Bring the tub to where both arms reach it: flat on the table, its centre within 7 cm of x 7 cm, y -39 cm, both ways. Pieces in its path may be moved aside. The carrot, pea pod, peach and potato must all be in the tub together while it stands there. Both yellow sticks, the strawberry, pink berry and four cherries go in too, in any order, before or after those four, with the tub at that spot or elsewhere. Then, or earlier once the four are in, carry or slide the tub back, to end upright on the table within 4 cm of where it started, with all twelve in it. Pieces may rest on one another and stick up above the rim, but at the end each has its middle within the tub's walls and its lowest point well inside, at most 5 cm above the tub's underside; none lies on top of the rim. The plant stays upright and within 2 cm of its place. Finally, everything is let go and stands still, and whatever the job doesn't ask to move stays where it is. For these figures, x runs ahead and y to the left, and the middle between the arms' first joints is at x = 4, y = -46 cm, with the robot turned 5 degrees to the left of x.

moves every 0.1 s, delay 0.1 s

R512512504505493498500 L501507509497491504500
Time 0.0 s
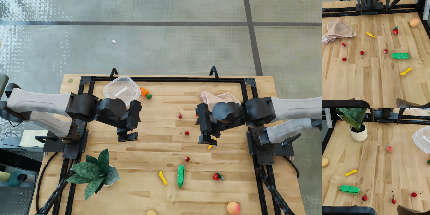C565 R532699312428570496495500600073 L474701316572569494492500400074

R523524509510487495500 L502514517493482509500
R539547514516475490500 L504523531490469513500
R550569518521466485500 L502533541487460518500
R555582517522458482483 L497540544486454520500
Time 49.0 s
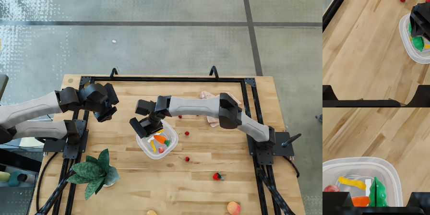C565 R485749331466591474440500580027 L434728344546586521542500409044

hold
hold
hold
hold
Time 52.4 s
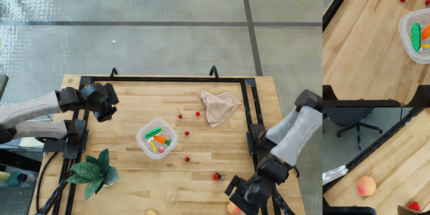C565 R576736254469585458424505565073 L434728344546586521542500409044

R508509488
R501502494
R499497495
R500496494
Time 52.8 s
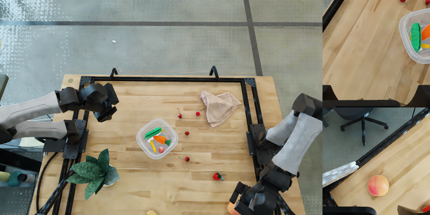C565 R580740250473587459423505563073 L434728344546586521542500409044

R500496495
R500496496
R500497497
R500497498
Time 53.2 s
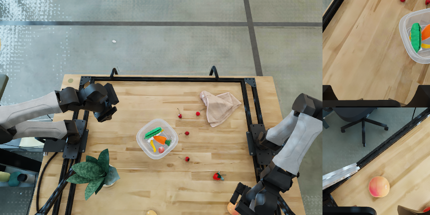C565 R580739250472587459423505563073 L434728344546586521542500409044

R500497498
R500497499
R499497499
R499498499
R499497499
R499497499
R499498499
R499498499
R500498499
R500498499
R492511493504501499500
R484525487508502497500
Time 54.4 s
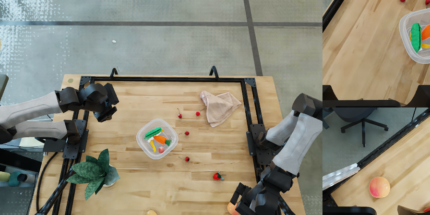C565 R580739249472586458423505563073 L434728344546586521542500409044

R481539485511503495500
R484548490513502494500
R489541498511502495500
R493531500509501496500
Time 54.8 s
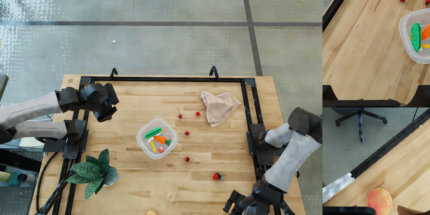C565 R575749244476591467424503565073 L434728344546586521542500409044

R495520501506501498500
R496515502504501498500
R498513503503501498492
R500512503503500498492
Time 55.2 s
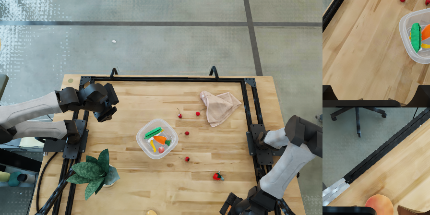C565 R574753243477593471424502565070 L434728344546586521542500409044

R501511503503500498460
R501510503503500498460
R501510503503500498460
R501510503503500498460
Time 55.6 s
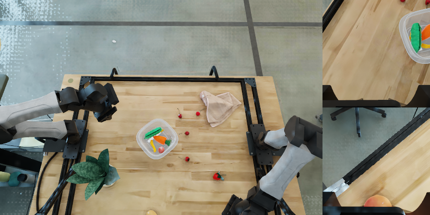C565 R574753243477593471424502565046 L434728344546586521542500409044

R501511504503500498460
R501510504503500498460
R499493510499501500490
R497477516496502502490
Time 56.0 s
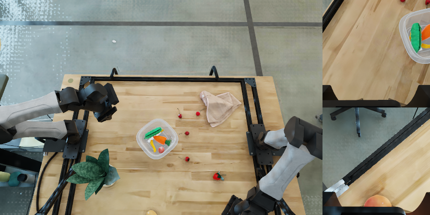C565 R574754243478593472424502565046 L434728344546586521542500409044

R477466530494508504490
R460457543494513505490
R448470556500516501490
R448487564506516495490
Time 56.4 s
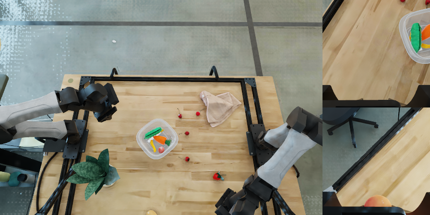C565 R562744250467589468434503575046 L434728344546586521542500409044

R450492563508514492490
R450492558507511491490
R451491555505508491490
R452491554503507490490
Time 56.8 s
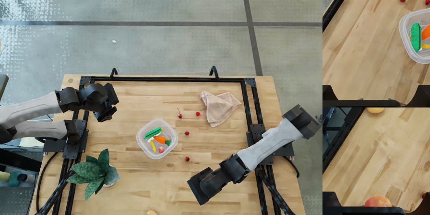C565 R539739270462590481454499589046 L434728344546586521542500409044

R453490554502505491490
R453490552501504491490
R453492551500502493490
R453493549500501494490
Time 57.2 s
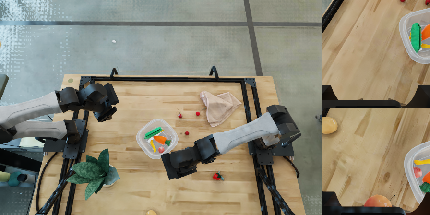C565 R516735290461591488467498594046 L434728344546586521542500409044

R453501548499500494490
R452507547499500495490
R459522538498499493490
R467534530498498492490
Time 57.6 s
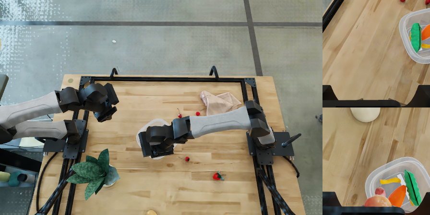C565 R494733308457590492474496597046 L434728344546586521542500409044

R484542514498496489490
R496545503498495488490
R506536496498495489490
R507526494498496492490
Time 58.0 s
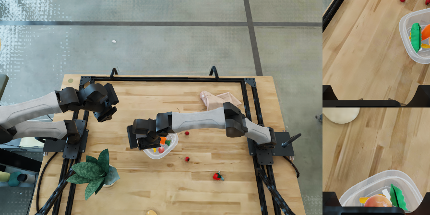C565 R484746316462592493476497597045 L434728344546586521542500409044

R507513493497496495490
R506505494497496497490
R507505494497496496490
R507505494498496496490
